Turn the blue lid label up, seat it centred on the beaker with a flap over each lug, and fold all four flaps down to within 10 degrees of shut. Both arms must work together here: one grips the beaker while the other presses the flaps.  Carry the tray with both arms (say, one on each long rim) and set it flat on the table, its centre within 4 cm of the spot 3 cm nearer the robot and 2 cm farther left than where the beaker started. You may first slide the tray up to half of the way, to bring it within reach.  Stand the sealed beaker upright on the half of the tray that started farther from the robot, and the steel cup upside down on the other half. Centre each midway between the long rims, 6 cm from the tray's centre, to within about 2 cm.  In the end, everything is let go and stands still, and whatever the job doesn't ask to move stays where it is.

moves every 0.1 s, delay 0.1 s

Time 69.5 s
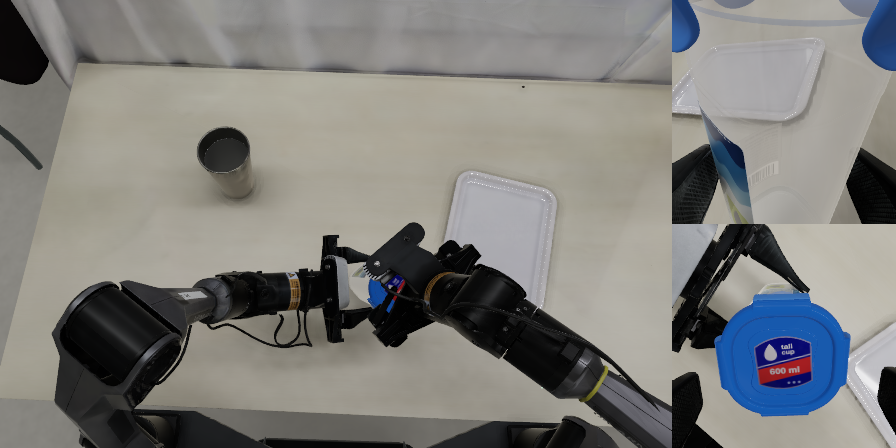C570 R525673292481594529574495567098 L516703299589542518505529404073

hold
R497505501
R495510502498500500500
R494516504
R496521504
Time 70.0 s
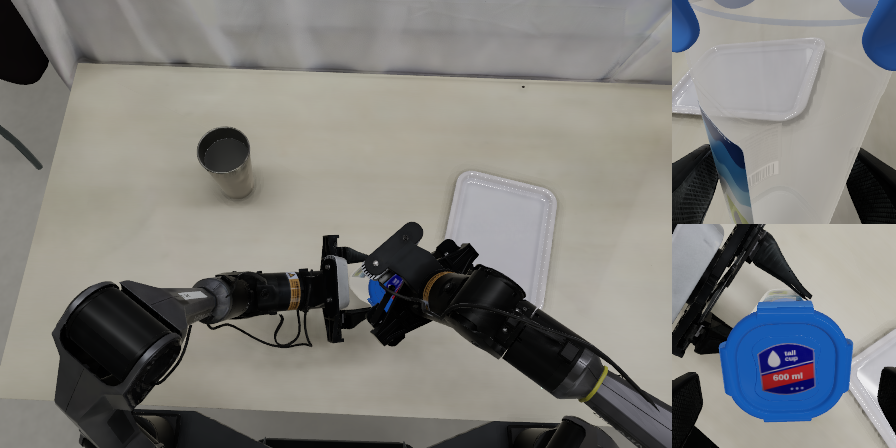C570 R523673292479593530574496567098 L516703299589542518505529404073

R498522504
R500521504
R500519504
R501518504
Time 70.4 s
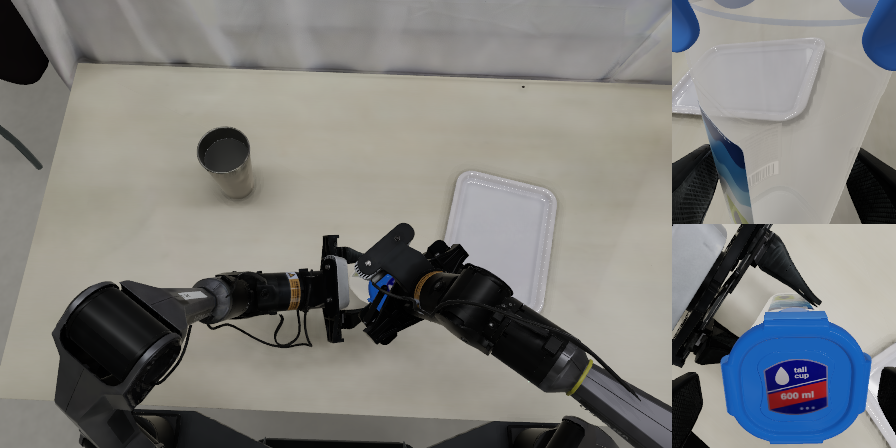C570 R521678293478593529574497567098 L516703299589542518505529404073

R502517503
R502517503498501498500
R502517503498501498500
R502516503498501497500
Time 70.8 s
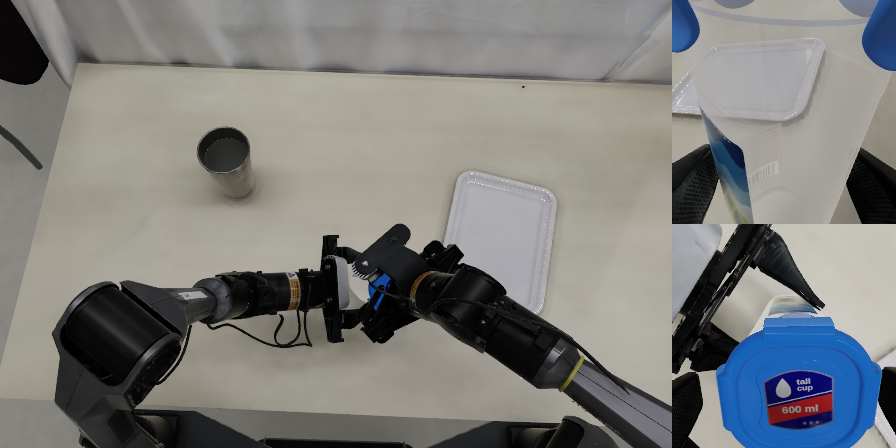C570 R520680294477593529574497567098 L516703299589542518505529404073

R503513503502501500500
R503511502505501504500
R503509502510500508500 L500498500
R503506502514500511500 L501495499
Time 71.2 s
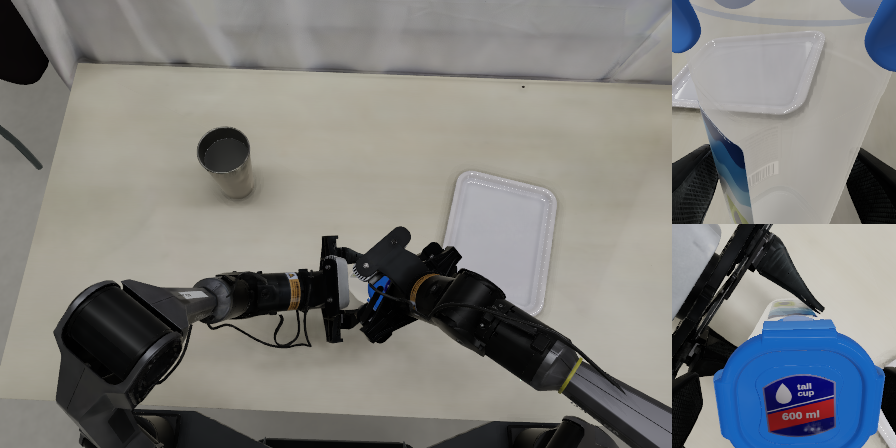C570 R520682294472590534574498567098 L516704300588544518505529404073

R503505503516500513500 L502495499
R502505502516499514500 L502495499
R502505502511499509500 L502495499
R501503501506499504500
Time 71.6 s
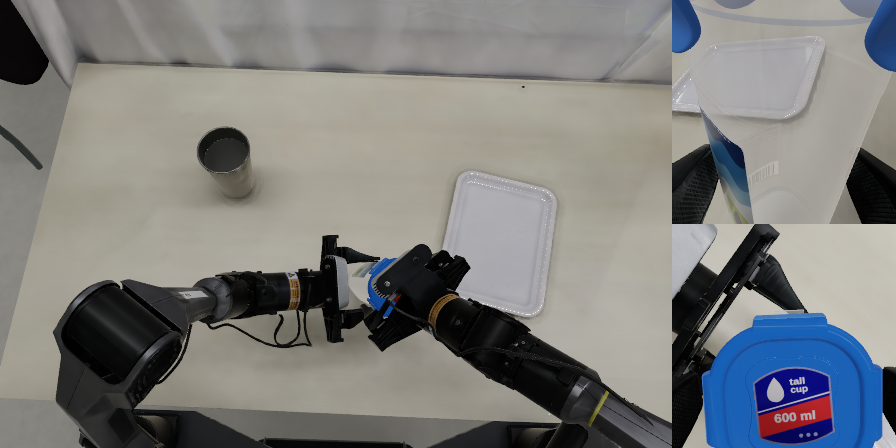C570 R521683295460578548575498566098 L517703299589541518506529404073

L499502500
R502502501 L499503500
R503503500501500498471 L499503500
R503503500500500498471 L499503500
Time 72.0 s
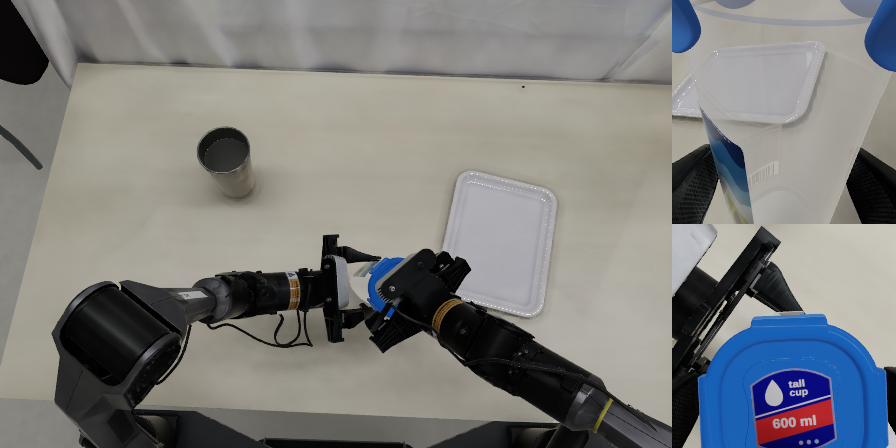C570 R520683295459576550575497566091 L517702299589541518505529405073

R502503500500500499480 L499503501
R502503500500500499480 L499503501
R502503500500500499480 L499502500
R501502500 L499502500
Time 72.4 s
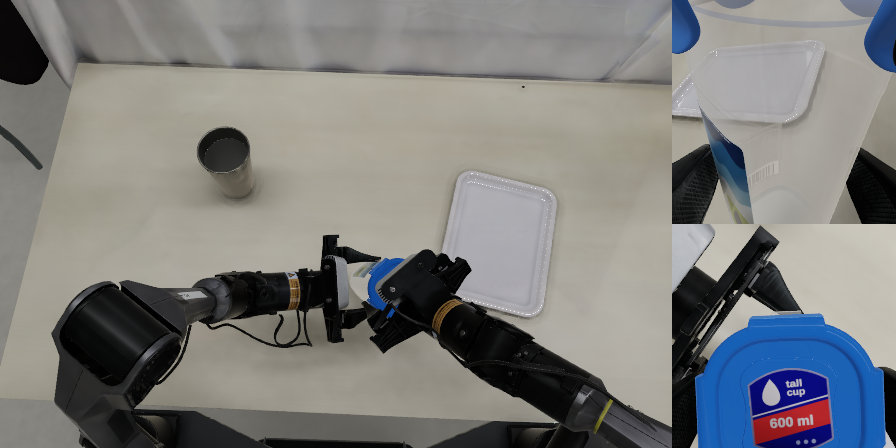C570 R520683295459576550575497566091 L517702299589542518505530405073

R502502500
R502502500
R501502500
hold
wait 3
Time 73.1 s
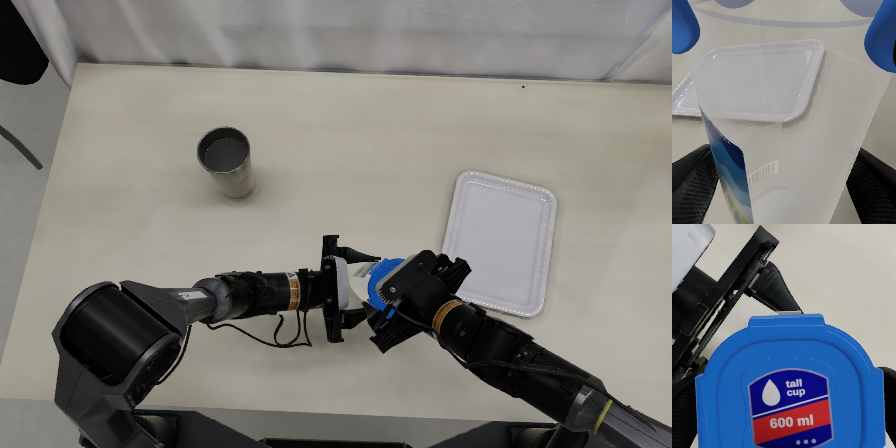C570 R520683295459576550575497566091 L517703299589542518505530405073

L499501501500500500528
L499501501500500500528
L500500500500500500520
R497497501
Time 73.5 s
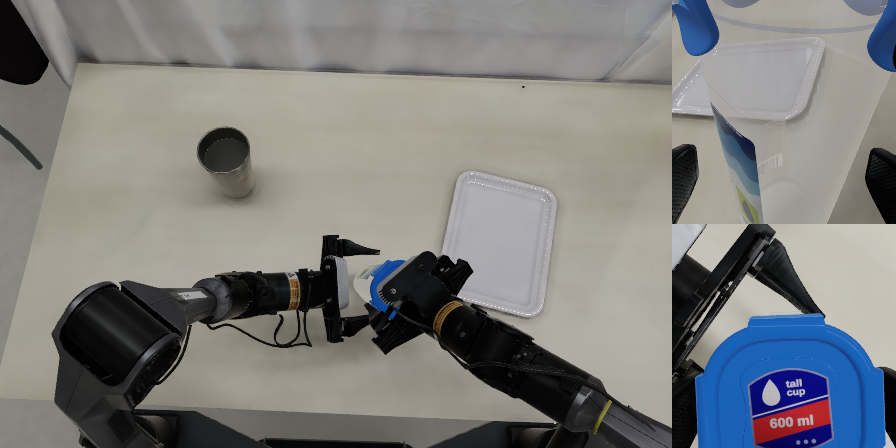C570 R522684295461577550575496566091 L516703299589542518505530405098

R496496501
R497496501
R497496501
R499487502 L492496498
R501479502 L484492496500500500500
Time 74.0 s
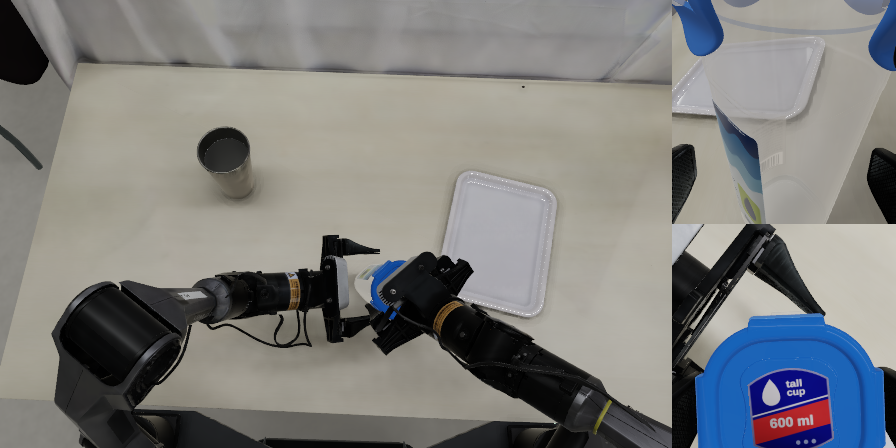C570 R521684295460577550574495567091 L516703300589542518505530405098

R514476504 L476489493499500501500
R528478505 L473488491499500502500
R533485508499504500490 L485496506499497504460
R531492509498506499490 L497504522499493506460
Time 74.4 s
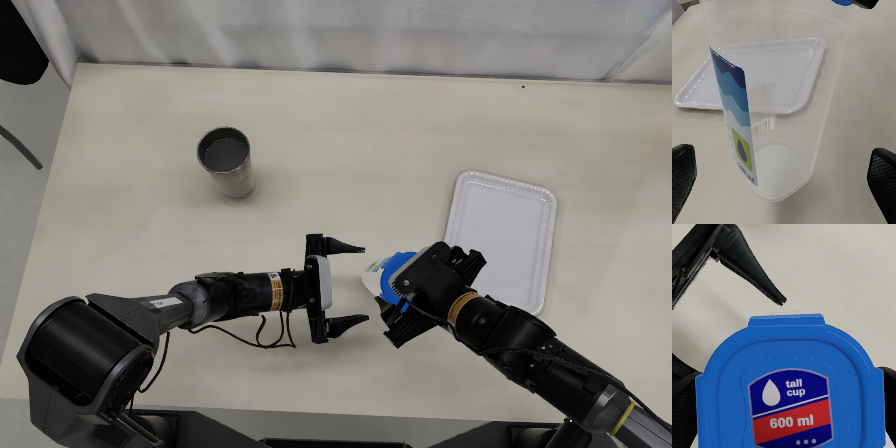C570 R527678297460577549574496567091 L509698299588543520507530405085

R529496510498508499490 L505509535498489507461
R529497510498510499490 L509510543498487507480
R529496510498510499490 L511511544497486507493
R522496507499508500490 L509510532497490505500
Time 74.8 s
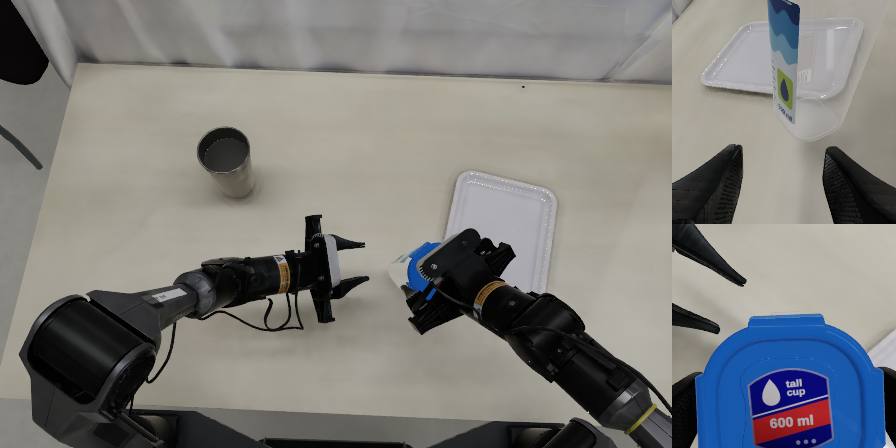C570 R537679301468580551580495559091 L511701312581550530516530406046

R523496506499508500490 L509509531497489504500
R527496506499509500490 L511509535496487504500
R531497506498510499490 L513509540496485505500
R535498505497512499490 L514509542494482505500
